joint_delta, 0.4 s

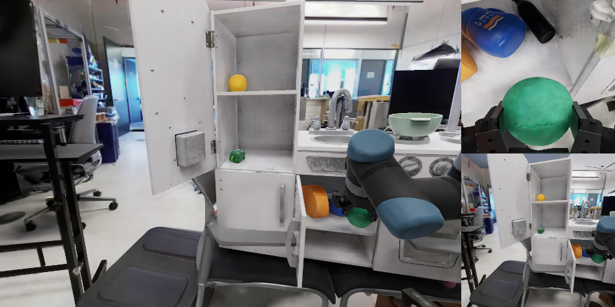R joints -194 -37 111 -195 -110 29, 644 -101 84, 39 -44 -81, -75 -67 0, 53. Camera 212 401 415, 92 -29 -25, -30 -95 -3

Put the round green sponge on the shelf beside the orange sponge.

R513582458373447476460
